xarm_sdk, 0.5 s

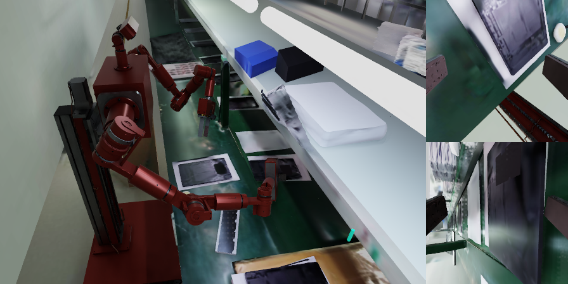R 611 -140 56, 45 80 -40, -3 -44 -90, 94. L 308 109 125, -22 -49 -85, -35 -77 53, 94. Camera 184 -1124 925, 12 82 -56, 99 -14 0
right.set_servo_cartesian([611.1, -140.3, 56.2, -114.2, -9.7, -25.0])
right.set_gripper_position(848)
left.set_servo_cartesian([308.4, 108.9, 124.5, 147.9, -0.2, -24.3])
left.set_gripper_position(848)

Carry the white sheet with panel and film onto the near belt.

right.set_servo_cartesian([607.8, -158.9, 73.7, -114.4, -9.5, -24.7])
right.set_gripper_position(849)
left.set_servo_cartesian([308.4, 108.9, 124.5, 147.8, -0.2, -24.4])
